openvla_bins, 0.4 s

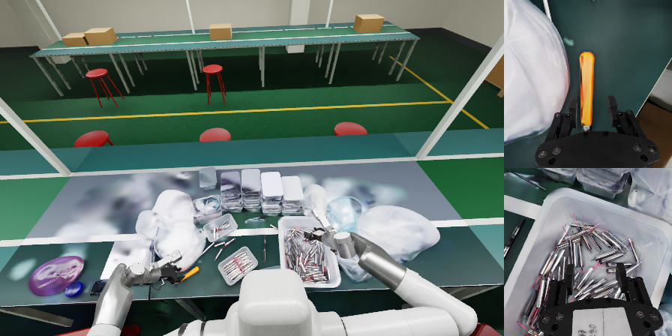R 289 310 1036, -22 8 97, 93 -29 24, 50. L -346 506 1024, 47 36 80, 58 56 -59, 36. Camera 1161, -3 -69 -72

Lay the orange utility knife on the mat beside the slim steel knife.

128 128 128 128 128 128 181 123 135 134 131 130 131 136
